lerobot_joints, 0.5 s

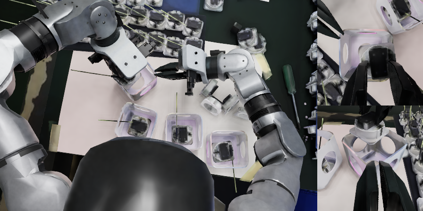R joints -49 -31 45 33 35 -10 67, 274 19 81, -11 94 -31, 99 12 0, 4. L joints -99 57 -99 12 -32 -10 -76, 259 88 113, -27 -26 -93, -75 66 3, 22. Camera 86 -4 703, 18 2 -98, 13 -99 0
{"right_j1.pos": -49.3, "right_j2.pos": -30.7, "right_j3.pos": 45.2, "right_j4.pos": 33.0, "right_j5.pos": 34.6, "right_j6.pos": -9.9, "right_j7.pos": 66.7, "right_grip.pos": 4, "left_j1.pos": -99.2, "left_j2.pos": 57.1, "left_j3.pos": -99.0, "left_j4.pos": 12.0, "left_j5.pos": -32.0, "left_j6.pos": -10.1, "left_j7.pos": -75.8, "left_grip.pos": 27}

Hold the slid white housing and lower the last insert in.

{"right_j1.pos": -49.3, "right_j2.pos": -30.7, "right_j3.pos": 45.2, "right_j4.pos": 33.1, "right_j5.pos": 34.6, "right_j6.pos": -9.9, "right_j7.pos": 66.8, "right_grip.pos": 4, "left_j1.pos": -100.2, "left_j2.pos": 54.1, "left_j3.pos": -97.8, "left_j4.pos": 14.0, "left_j5.pos": -33.0, "left_j6.pos": -10.2, "left_j7.pos": -76.6, "left_grip.pos": 0}
